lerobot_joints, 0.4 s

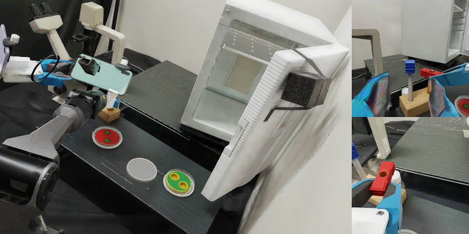R joints 21 69 -54 -2 16 141, 429 -137 239, 86 22 -46, 24 -97 -2, 24. L joints -31 70 -36 2 -32 138, 391 -7 295, 79 -61 3, -61 -79 -1, 45. Camera -268 -525 775, 81 18 -56, 39 -87 29
{"right_j1.pos": 20.9, "right_j2.pos": 69.5, "right_j3.pos": -53.6, "right_j4.pos": -1.6, "right_j5.pos": 15.6, "right_j6.pos": 141.1, "right_grip.pos": 18, "left_j1.pos": -30.6, "left_j2.pos": 70.5, "left_j3.pos": -35.6, "left_j4.pos": 2.1, "left_j5.pos": -31.7, "left_j6.pos": 138.1, "left_grip.pos": 33}

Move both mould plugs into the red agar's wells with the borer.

{"right_j1.pos": 20.7, "right_j2.pos": 70.1, "right_j3.pos": -50.5, "right_j4.pos": -0.9, "right_j5.pos": 11.9, "right_j6.pos": 140.5, "right_grip.pos": 0, "left_j1.pos": -30.6, "left_j2.pos": 70.5, "left_j3.pos": -35.6, "left_j4.pos": 2.1, "left_j5.pos": -31.7, "left_j6.pos": 138.1, "left_grip.pos": 33}
